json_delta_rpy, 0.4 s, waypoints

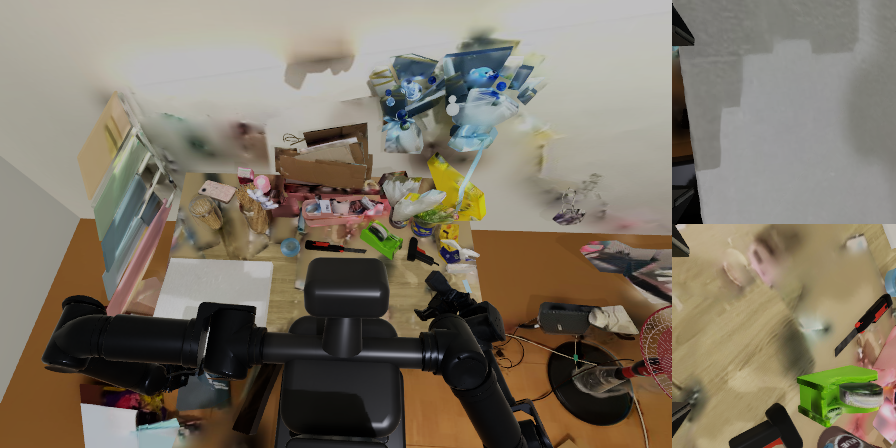R 245 -268 115, 37 44 -82, 76 -65 0, 107. L 39 457 54, 29 -5 -96, -12 -99 1, 106. Camera -130 -4 1318, 48 3 -88, 4 -100 -2

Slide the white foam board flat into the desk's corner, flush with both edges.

{"right": {"position": {"x": 0.1, "y": -0.1, "z": 0.0}}, "left": {"position": {"x": -25.8, "y": 18.9, "z": -2.3}, "rotation": {"roll": 0.7, "pitch": 1.7, "yaw": 6.9}, "grip": 1.00}}
